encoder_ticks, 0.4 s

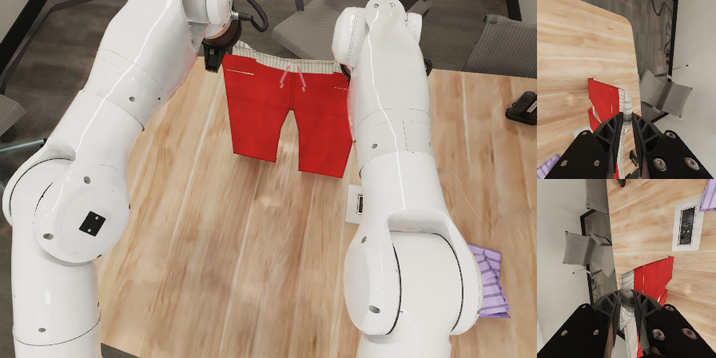R joints 45 -95 -77 -43 -98 -12 -57, 664 -100 471, 59 0 -81, -81 0 -59, 15. L joints -43 -86 61 -36 116 -14 67, 654 142 495, 55 0 -83, 83 0 55, 11. Camera 90 -53 1054, 45 10 -89, 21 -98 0
2565,972,1174,1559,937,1912,1398,15,1561,1065,2745,1637,3366,1894,2814,11

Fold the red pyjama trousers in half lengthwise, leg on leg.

2575,974,1176,1530,940,1908,1406,0,1547,1075,2745,1597,3364,1879,2799,0
